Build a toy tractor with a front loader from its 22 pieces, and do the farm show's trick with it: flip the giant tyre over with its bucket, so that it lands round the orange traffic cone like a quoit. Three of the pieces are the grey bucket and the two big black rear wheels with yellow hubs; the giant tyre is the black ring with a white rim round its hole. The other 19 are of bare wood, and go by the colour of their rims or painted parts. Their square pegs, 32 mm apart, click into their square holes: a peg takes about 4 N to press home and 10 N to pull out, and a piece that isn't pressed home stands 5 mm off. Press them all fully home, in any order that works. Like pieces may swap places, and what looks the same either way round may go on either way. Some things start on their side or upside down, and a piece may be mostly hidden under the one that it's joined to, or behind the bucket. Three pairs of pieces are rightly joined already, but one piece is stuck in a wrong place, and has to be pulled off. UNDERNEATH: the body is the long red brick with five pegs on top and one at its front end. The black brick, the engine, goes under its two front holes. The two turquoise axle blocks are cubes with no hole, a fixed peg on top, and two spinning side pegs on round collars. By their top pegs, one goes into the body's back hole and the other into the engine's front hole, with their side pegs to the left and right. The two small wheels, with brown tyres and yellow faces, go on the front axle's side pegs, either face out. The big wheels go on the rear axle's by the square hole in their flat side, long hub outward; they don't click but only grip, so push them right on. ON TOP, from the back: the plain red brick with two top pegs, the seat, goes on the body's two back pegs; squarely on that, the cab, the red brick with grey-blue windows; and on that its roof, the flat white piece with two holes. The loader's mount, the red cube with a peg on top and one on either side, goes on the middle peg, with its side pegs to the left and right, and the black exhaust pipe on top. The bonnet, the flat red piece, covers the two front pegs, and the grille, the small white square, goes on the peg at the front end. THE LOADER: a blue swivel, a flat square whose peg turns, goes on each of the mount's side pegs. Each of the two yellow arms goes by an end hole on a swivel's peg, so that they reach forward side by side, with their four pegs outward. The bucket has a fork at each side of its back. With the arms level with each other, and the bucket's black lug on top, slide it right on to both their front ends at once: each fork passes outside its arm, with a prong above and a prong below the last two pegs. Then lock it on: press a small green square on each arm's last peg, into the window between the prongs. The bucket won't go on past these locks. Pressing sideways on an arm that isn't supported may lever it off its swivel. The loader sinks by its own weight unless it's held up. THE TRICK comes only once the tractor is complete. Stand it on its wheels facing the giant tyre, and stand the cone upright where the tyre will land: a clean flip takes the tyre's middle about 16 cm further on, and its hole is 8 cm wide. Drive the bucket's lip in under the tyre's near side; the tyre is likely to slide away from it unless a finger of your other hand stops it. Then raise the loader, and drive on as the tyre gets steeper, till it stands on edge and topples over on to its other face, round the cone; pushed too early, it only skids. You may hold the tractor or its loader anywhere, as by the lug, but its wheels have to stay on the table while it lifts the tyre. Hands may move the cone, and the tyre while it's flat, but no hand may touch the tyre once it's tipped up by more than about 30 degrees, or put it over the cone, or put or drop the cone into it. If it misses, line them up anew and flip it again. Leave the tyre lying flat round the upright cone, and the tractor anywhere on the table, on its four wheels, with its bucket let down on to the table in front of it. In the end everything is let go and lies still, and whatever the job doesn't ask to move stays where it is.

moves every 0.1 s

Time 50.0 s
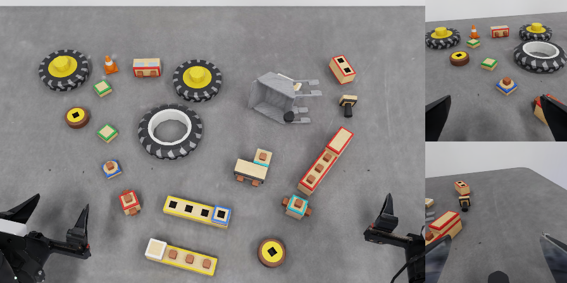C559 R589648311523522595597503476088 L438654312519530593598502480088

L502500499494499494469
L504500498489499489469
L508498498487499485483
L510499497485498484500
L512499496484497485500
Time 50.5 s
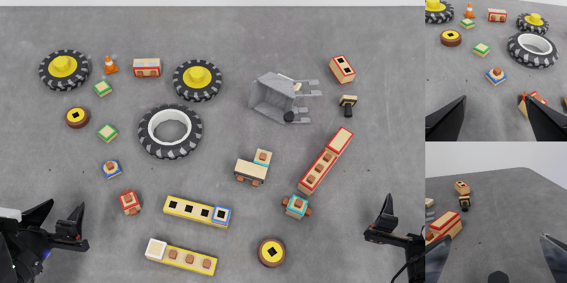C559 R589648311523522595597503476088 L440654311522543588597484483058

L513499495484496485500
L512500495484494487500
L511500494484493487500
L512500494483492488500
L513500494483491489500
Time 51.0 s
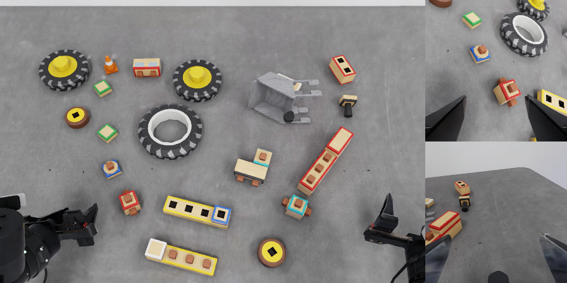C559 R589648311523522595597503476088 L448654308528562574592460499058

L513500495483490490500
L513500494483490491500
L513500494483489492500
L513501494482488493500
L514501493482487494500
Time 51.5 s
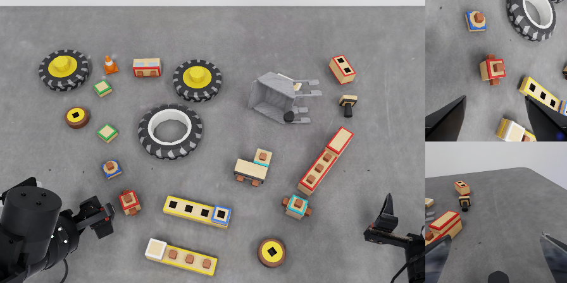C559 R589648311523522595597503476088 L456654305527577557584452524058

L514501493483487495500
L514501493483485497500
L514502493483485498500
L514502493484484500500
L514502492484484501500
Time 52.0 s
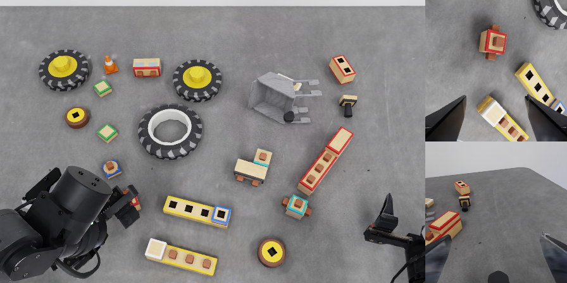C559 R589648311523522595597503476088 L465655301521590539575460553058

L513503492485483503500
L512504492485482504500
L512505492486482506500
L512505492487481508500
L511506492489481510500
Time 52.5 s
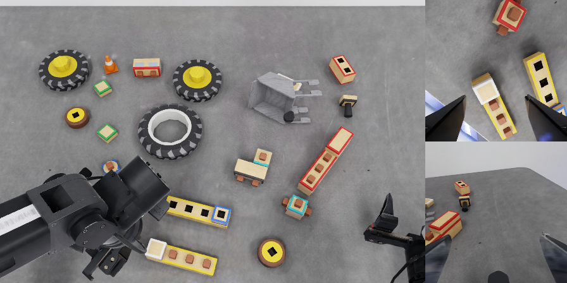C559 R589648311523522595597503476088 L474656297507598521560479578058

L510506492490481511500
L508508492492481512500
L506509492493481513500
L502511493495482514500
L499511495497485513500
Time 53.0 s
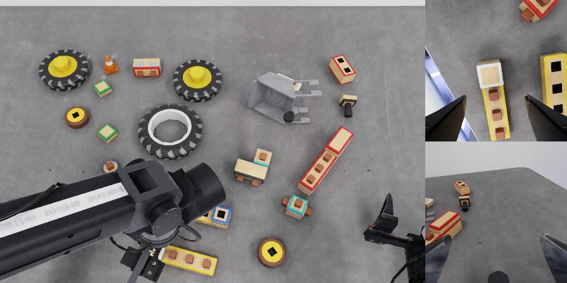C559 R589648311523522595597503476088 L481660295489599509540496591058

L497510496498488512500
L495508498499492509500
L493508498500495507500
L492507499500496507500
L492508499500496506500
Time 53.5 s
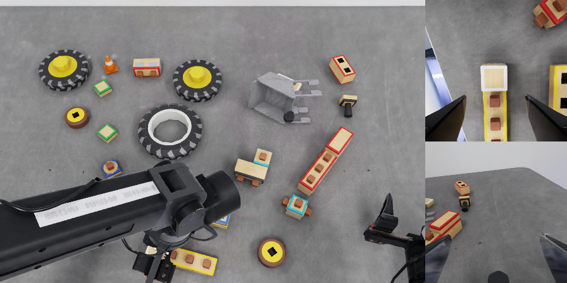C559 R589648311523522595597503476088 L481664294479598506529500596058

L492508499499497506500
L493505499499498505500
L494503499500499504500
L494501499500499504500
L494501499500500504500
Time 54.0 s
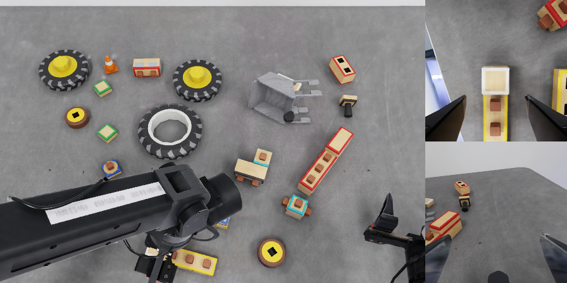C559 R589648311523522595597503476088 L481666294477597505526501597058

L494501499500500504500
L494500499500500504500
L495500499
L497500499
hold
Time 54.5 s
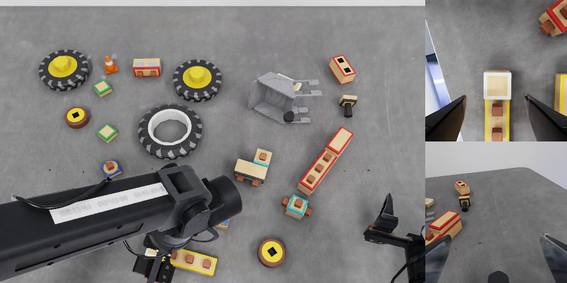C559 R589648311523522595597503476088 L480666294473596505526502597058

hold
hold
L498505502
L497509503501500499500
L498508503
L499507503
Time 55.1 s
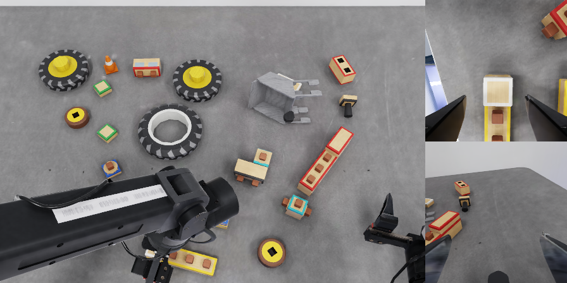C559 R589648311523522595597503476088 L478669294473596505525502597058

L499508502
L499508502
L500508502
L499508502
L498509502
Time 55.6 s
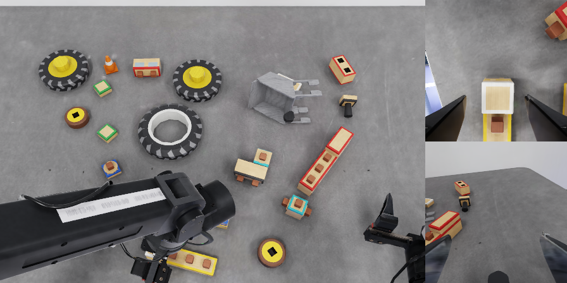C559 R589648311523522595597503476088 L478672294474596506525501597058

L499507502
L500504502500501499460
L501501501500501499460
L500501501500500499460
L500501501500500499470
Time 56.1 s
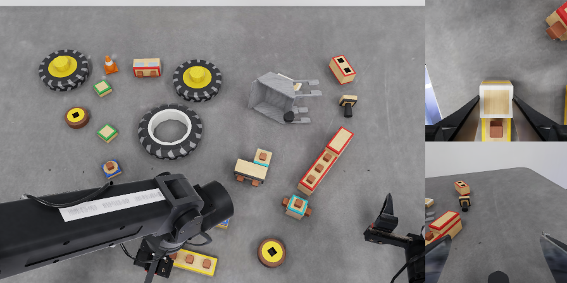C559 R589648311523522595597503476088 L477673295474596506526501597030

L500501500500500499470
L501501500500500500470
hold
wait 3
R498500501498495499466 L500493500
R496499502496489497466 L500485500
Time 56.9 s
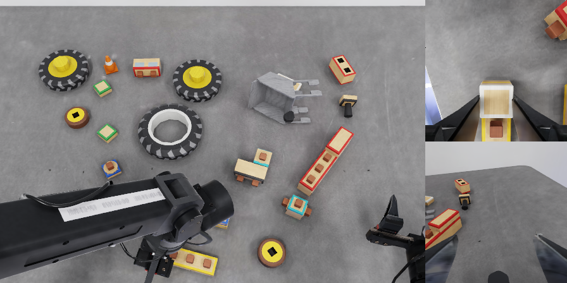C559 R589648311521524595598503478067 L478672295474596506526501597031

R488496503495483495479 L500477501499496493490
R481494505494479495500 L500473502497492487490
R477494506494478495500 L504474505496490484490
R476492507495478494500 L506477505496491484490
R475491507496478494500 L508479506496491483490
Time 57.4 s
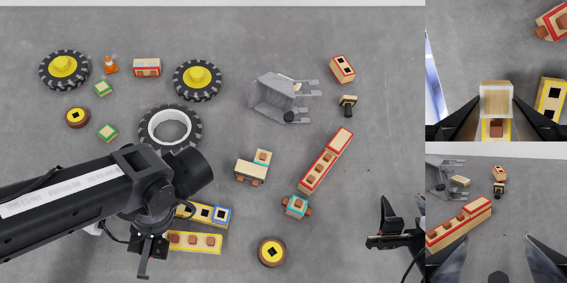C559 R581647313492534594599496510054 L479662298494600500512500599031

R475491507497479495500 L509479508497491482490
R473491507498478496500 L511480510498492481490
R472491507498478496500 L512480512498493480490
R471490507498478496500 L513481513498493480490
R471491507498478497500 L514481513499493479490
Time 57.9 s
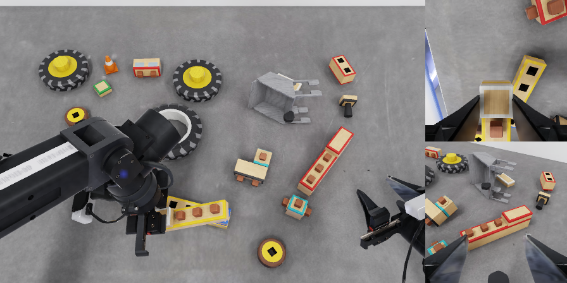C559 R569643317464541584590493543054 L483654304523597497498503600031

R470492507498478498500 L514480513499494479490
R470492506498478499500 L514480514500495479490
R469491506499478499500 L514481514500495479490
R468492506499477500500 L515481514501496478490
R467492506500477501500 L515480515501496478490
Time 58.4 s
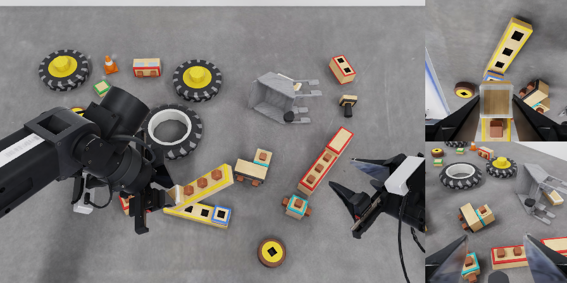C559 R556641320440545566572495569054 L487648310549587500490506599031

R467492505500477502500 L516480516502497478490
R467492505500478503500 L516479516503498477490
R467492505500478504500 L515479516503498477490
R466492504500478505500 L515478517504499477490
R465492504500478505500 L515478517505500477490
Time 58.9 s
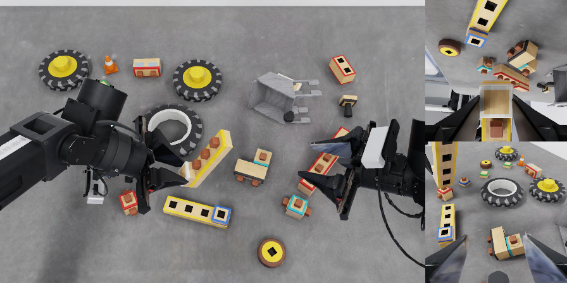C559 R539637325417541538541499591054 L493641319576565506487507599031

R465493503501478506500 L515479516506501477490
R465493503501479507500 L514480515506502478490
R465494502500479509500 L512481512507503479490
R466494502500480509500 L509483509508504481490
R478496500500487506500 L507486504506504487490
